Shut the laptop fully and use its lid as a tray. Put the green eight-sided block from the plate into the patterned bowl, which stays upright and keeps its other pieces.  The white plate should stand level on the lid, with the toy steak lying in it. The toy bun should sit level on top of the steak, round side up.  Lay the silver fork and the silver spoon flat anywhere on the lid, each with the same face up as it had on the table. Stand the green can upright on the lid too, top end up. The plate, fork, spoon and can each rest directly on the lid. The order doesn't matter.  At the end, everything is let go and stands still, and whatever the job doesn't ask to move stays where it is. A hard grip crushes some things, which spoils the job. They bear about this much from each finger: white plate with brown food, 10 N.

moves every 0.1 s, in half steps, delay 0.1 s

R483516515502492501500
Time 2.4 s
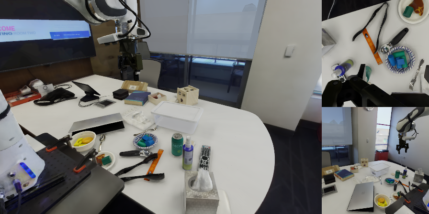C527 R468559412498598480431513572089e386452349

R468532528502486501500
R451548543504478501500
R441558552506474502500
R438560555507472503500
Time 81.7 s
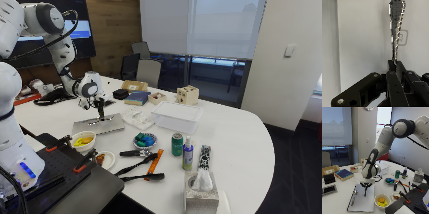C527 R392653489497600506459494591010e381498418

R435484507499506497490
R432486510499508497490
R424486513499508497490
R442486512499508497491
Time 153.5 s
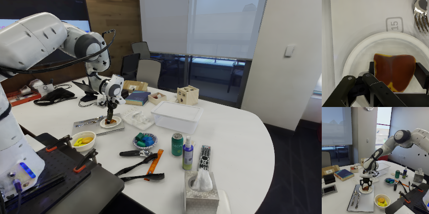C527 R400660492465593489471501596064e418517414

R502510505
R503508503
R503506503
R503506503
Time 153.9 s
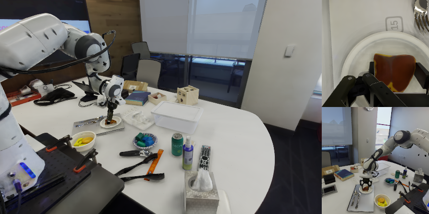C527 R400660493465593489471500596064e418517414

R501506503
R501504503
hold
hold
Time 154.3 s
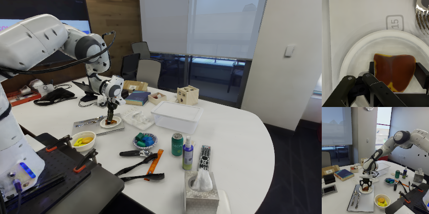C527 R400661493466593489469500595064e418518414

hold
hold
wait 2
R499500497500500500514
R499500497500500500512
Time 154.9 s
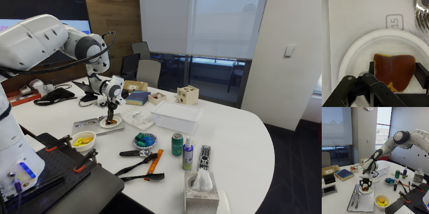C527 R401661493466593489469500595064e418518414

R499500497500500500512
R501500498500500500506
hold
hold
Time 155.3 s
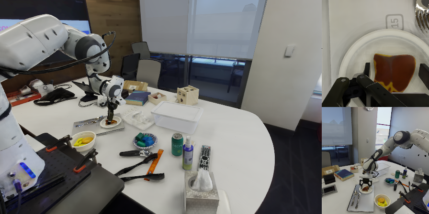C527 R401661493466593489469500595076e417518414

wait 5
R499476497
R499452497
R490428470501496496500
R479410438503492493500
R469422409504488489508
R464440387506486485508
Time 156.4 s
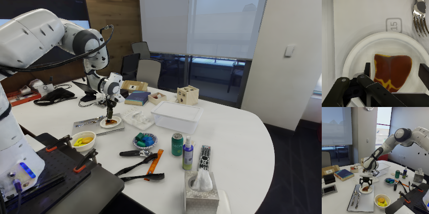C527 R400655492469595490466499594076e417512413

R465458379507484483507
R469470374505486481500
R473476376505488481500
R473476382505488481500
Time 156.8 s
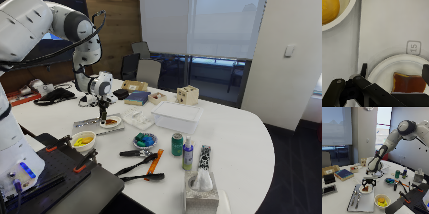C527 R394652478476597492457497590084e414499409

R471474386506488479500
R472474388506488479500
R473474393506490479500
R473474397507490481500
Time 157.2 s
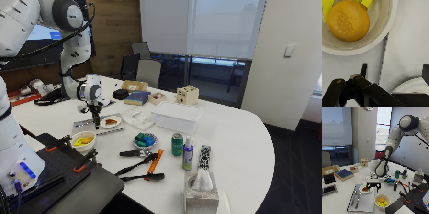C527 R390652463486599495449497586084e406491408

R477474410507492483500
R481474422505494487500
R486476441504498491500
R490478453504498491500
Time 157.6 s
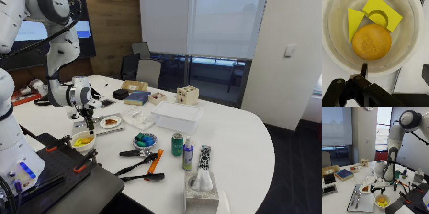C527 R386651451493600497443498582084e396486409

R494480459503500493500
R493482463503500493500
R491484467502500494500
R492484471
